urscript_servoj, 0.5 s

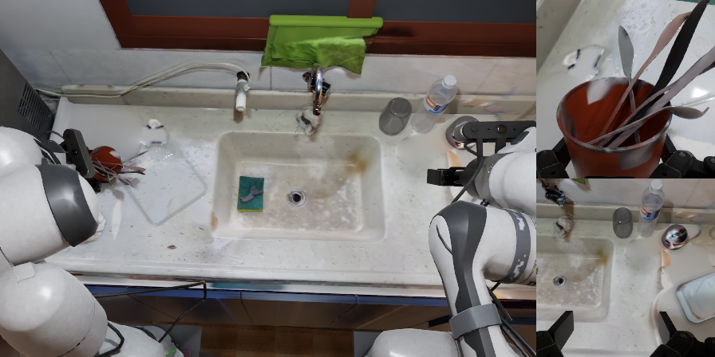R joints -3 -63 -7 -162 -3 126 -10, 345 -357 389, 45 -1 -89, 3 -100 2, 88. L joints -15 12 43 -141 -68 142 153, 468 476 103, 38 -33 -87, -89 -40 -23, 86. Camera -14 -10 1171, 40 3 -92, 4 -100 -1
servoj([-0.0597, -1.1043, -0.1172, -2.8334, -0.0523, 2.1938, -0.1706]) # right
rq_move(1) # right
servoj([-0.2536, 0.2085, 0.7428, -2.4682, -1.1885, 2.4707, 2.6689]) # left
rq_move(7) # left

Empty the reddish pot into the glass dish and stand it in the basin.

servoj([-0.5179, 0.2038, 0.7835, -2.5369, -0.7993, 2.8569, 2.4225]) # left
rq_move(124) # left
